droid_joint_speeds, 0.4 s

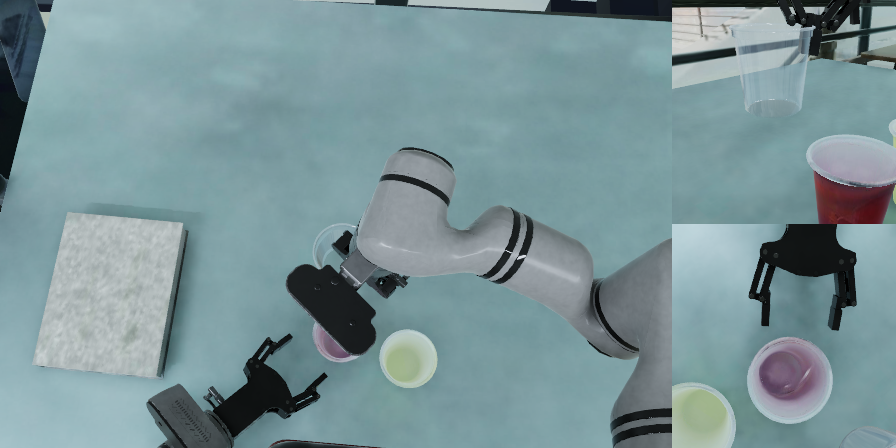R joints 79 101 -116 -79 -112 -100 112, 324 -10 160, 7 9 -99, 63 76 11, 3. L joints 42 -112 123 92 64 37 -55, 220 63 51, 67 -65 -37, -69 -72 1, 64. Camera 126 6 963, 30 2 -95, 7 -100 0

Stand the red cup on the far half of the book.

[-0.04, -0.03, 0.01, -0.11, 0.02, -0.04, 0.06, 1.00, 0.01, -0.05, -0.02, -0.09, -0.04, 0.11, 0.12, 0.00]
